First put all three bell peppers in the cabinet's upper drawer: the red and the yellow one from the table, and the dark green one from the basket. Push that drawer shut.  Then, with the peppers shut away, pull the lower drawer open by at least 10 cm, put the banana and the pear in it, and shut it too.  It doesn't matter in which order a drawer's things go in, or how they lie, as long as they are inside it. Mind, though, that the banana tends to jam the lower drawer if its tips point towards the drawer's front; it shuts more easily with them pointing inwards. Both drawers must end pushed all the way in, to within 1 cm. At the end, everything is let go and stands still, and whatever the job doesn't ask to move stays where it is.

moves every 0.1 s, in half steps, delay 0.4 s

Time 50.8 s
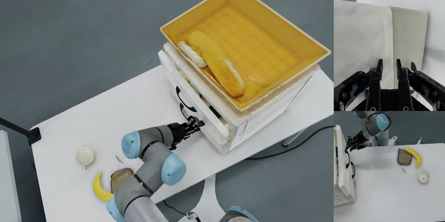C565 R498714328564565541555424534029

R493492497
hold
hold
hold
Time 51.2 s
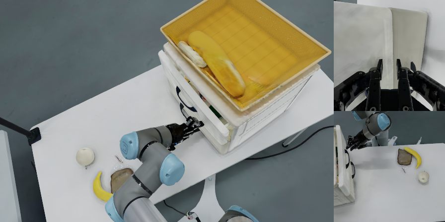C565 R496713327565564541555424534029

hold
R490508509
R468526533
R442554563
R427582584
R429598584
R441596571
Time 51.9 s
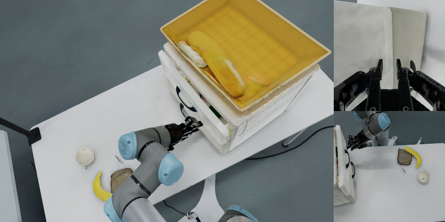C565 R494714328565565541555424534029

R460570549
R483534523
R497508507
hold
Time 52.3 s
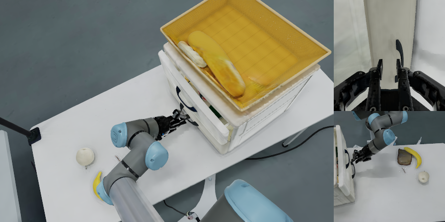C565 R482728341564565541555424534029

hold
hold
hold
R509508505
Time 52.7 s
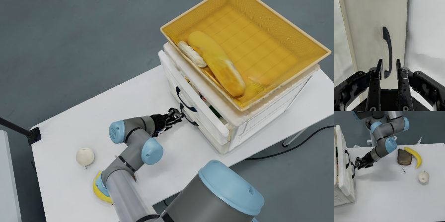C565 R479734346565565541555424534029

R515516510
R520520510
R520520510
R522520510
R516516508499500497488
R510510502499500497488
R503504499500500500472
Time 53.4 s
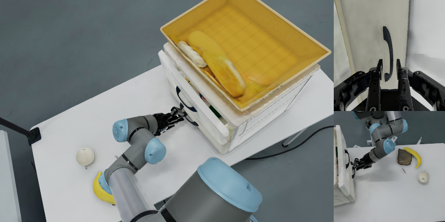C565 R481737348564565541555424534029

R502500501500500500484
R502498501500500500485
R502496501500500500492
R491496495502500501492
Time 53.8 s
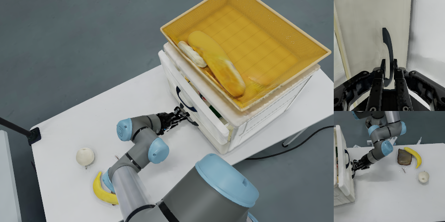C565 R484739349565564541554423534016

R481496488502500501492
R470496482
R470496482
R470496482
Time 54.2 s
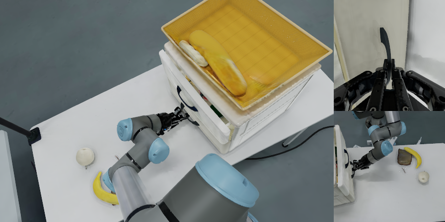C565 R484739349565564540554424535009

R470496482
R470496482
R470496482
R470496484
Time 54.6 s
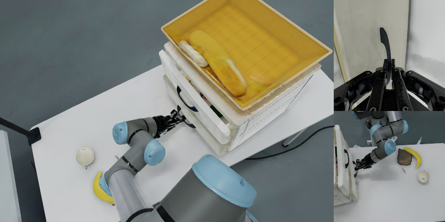C565 R479739345565564540554423534009

R470496484
R470496484
R470496482
R469496482
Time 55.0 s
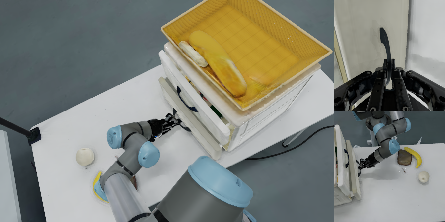C565 R475739342565564540554423534009

R469496482
R470496484
R470496484
R470496484
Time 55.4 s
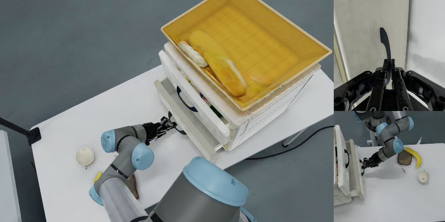C565 R470739339565564541554423534009

R470496482
R473496486
R475496486
R478496490
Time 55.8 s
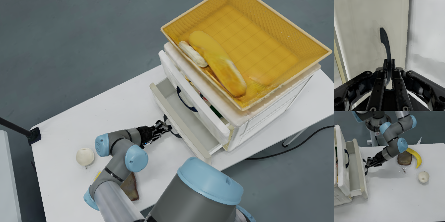C565 R464739335565564541554423534009

R481498488
R482498491
R482498491
R484498492
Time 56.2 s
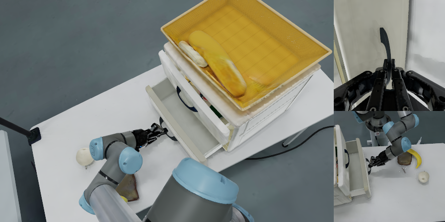C565 R460739333565564541554423534009

R486498492
R488498493
R488498493
R490500494
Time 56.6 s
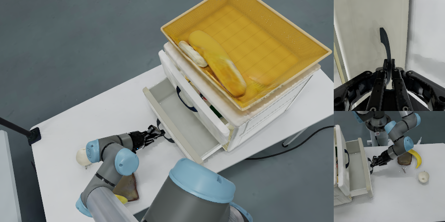C565 R457739331565564541554423534009

R490500494
R491500496
R491498496
R493498497
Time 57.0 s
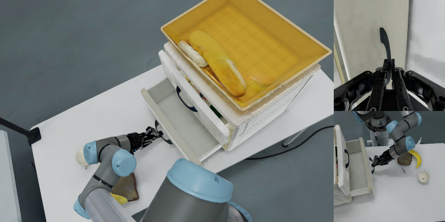C565 R455739330565564541554423534009

R493498497
R494500498
R493500497
R493500495
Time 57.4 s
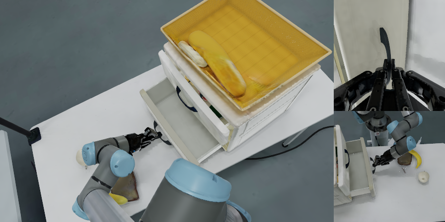C565 R454739329565564541554423534009

R493498495
R493498497
R493498497
R493498497
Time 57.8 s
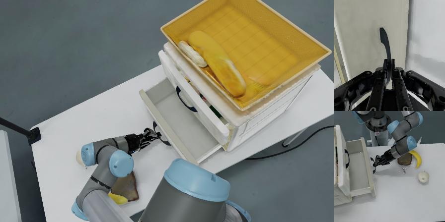C565 R454739329565564541554423534009

R493498495
R493498497
R494498498
R496500499
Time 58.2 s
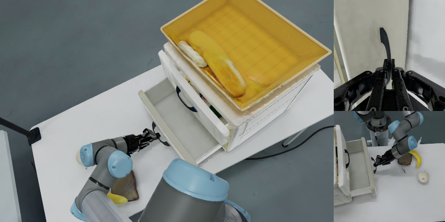C565 R453739328565564541554423534009

hold
hold
hold
hold
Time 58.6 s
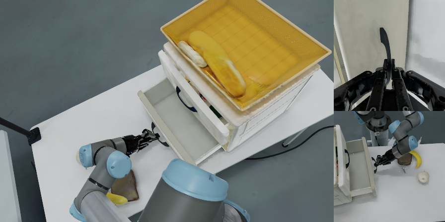C565 R452739327565564541555423534009

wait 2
R500500500500500500520
R500500500500500500520
R500502500500500500520
R500502500498500499509
R491496495
R485488490
R477480487
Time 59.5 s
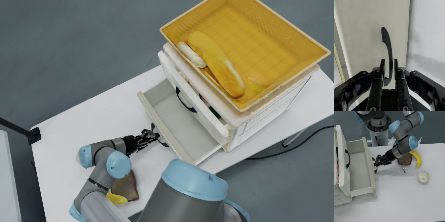C565 R452739327565564541555423534024

R481482488
R481482488502500501540
R481480488502500501540
R477476487500500500540
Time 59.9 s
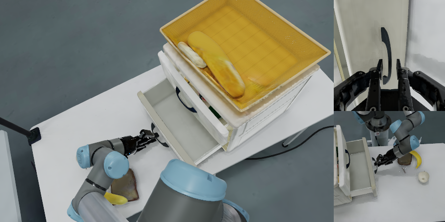C565 R450738326565564540554423535028

R479480488500500500540
R488488493500500500534
R494494498499500502522
R500498500499500502510
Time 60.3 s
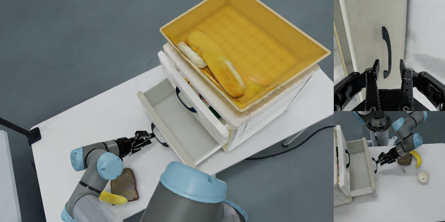C565 R446734324565564541554423534048

hold
hold
hold
hold
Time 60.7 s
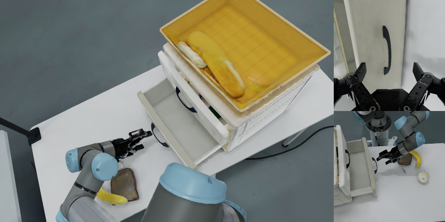C565 R444732323565564541554423535088

R494502498499506508500
R479506494495522530500
R453504493489540556500
R428492498487550574500
R419480505487546572500
R437476508491530552500
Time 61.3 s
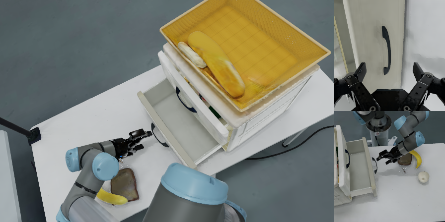C565 R443733322562569537560427533088

R468486505497514525500
R491494501500502506500
hold
hold
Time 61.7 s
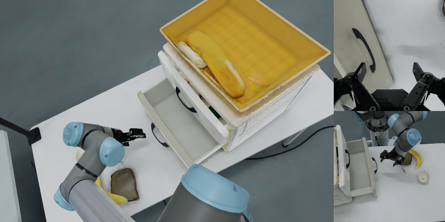C565 R432731322538591518590459517088

hold
hold
R462508498498504506500
R367528490496512522500
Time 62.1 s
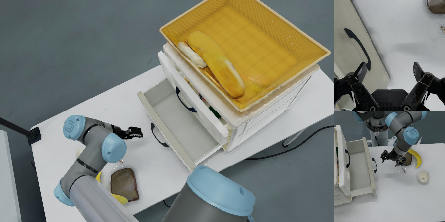C565 R429729323532593516593465514088

R252552476489522541500
R186568453483526549500
R291546463486518531500
R325540454486514527500
R375528463488510519500
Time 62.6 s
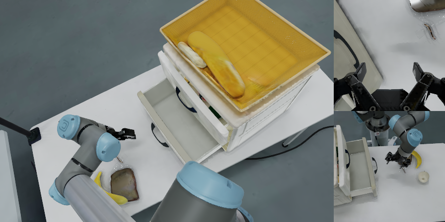C565 R408734321521597512597477509088

R396524471492508516500
R475508493
hold
hold
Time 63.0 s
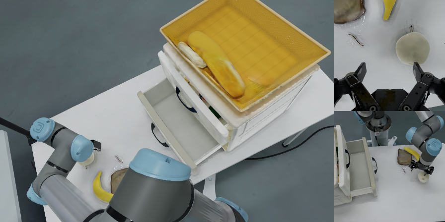C565 R369742313501600501600499499088

hold
R500514500
R500526500
R500534500
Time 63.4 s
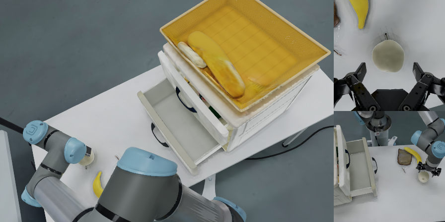C565 R366743312500600500600500498088

R500532500
R500530500
R500528500
R500526500
R501524498
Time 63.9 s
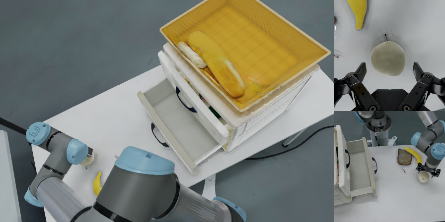C565 R366747312500600500600500498088

R501520498
R500518500
R500516500
R500514500
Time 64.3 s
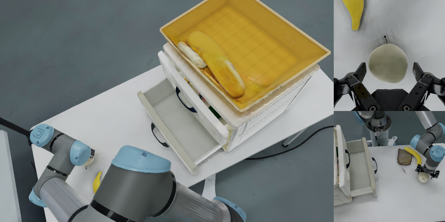C565 R366752312500600500600500498088

R502514501
R500512500
R502512501
R500510500
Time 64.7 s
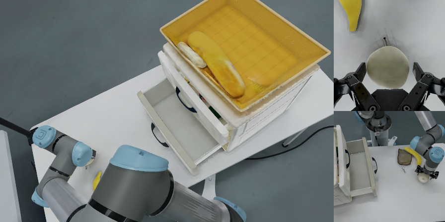C565 R366755312500600500600500498088

R500508500
R500506500500500500460
R502506501500500500460
R502506501498500499460
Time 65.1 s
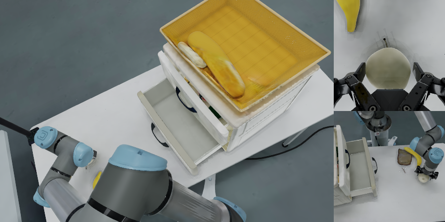C565 R366757312500600500600500498088

R502504501498500499460
R503492499498500499460
R503480499500500500460
R503482499501500498460
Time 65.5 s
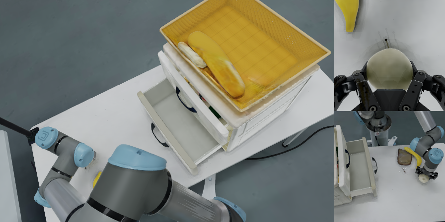C565 R366757312500600500600500498073

R497488501
R497496501
hold
hold
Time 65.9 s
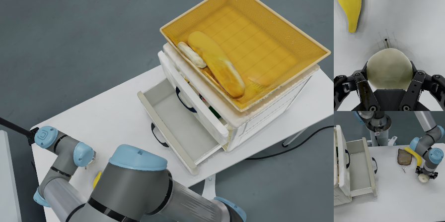C565 R367756312500600500600500498072

hold
R520482514499506502490
R579442552499524502490
R668390592500548500490
R755348610500568500490
R685394571500548500490
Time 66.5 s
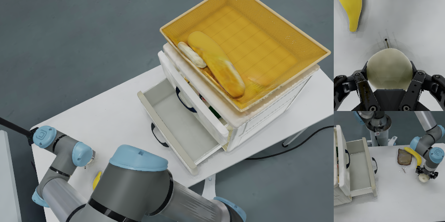C565 R367755312501600500600499497072

R714390552500554500490
R761382529500566500490
R731394524502558501490
R711412491500554500490
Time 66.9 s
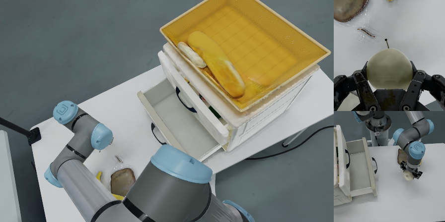C565 R403732329500600500593500464072

R712422467500556500490
R744410450500566500490
R650448455500542500490
R565478476500518500490
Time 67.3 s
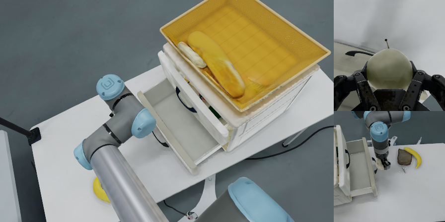C565 R438717332500600500578500437072

R517496494
hold
hold
hold
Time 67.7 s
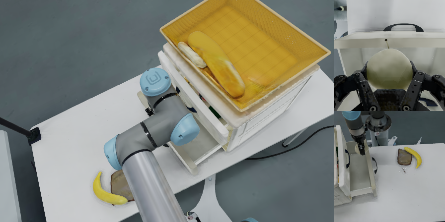C565 R472704325500600500554500416072

R527518497
R572550491
R590562487
R559538491
R519510496
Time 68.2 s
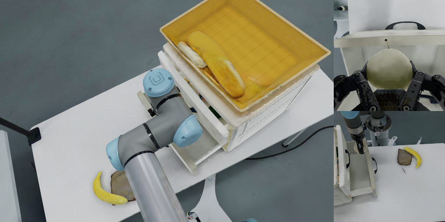C565 R473704325500600500554500416072

hold
hold
hold
R499518504
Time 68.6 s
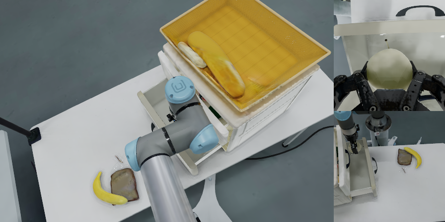C565 R485712323500600500554500416072

R496562509
R494618515
R496658509
R501664498
R505642487
R506594485
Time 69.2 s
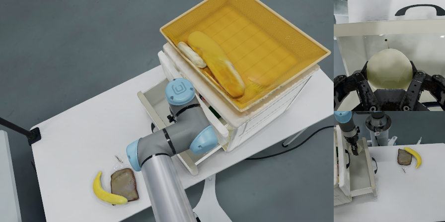C565 R484718324500600501554500416072

R503544493
R499512497
hold
hold
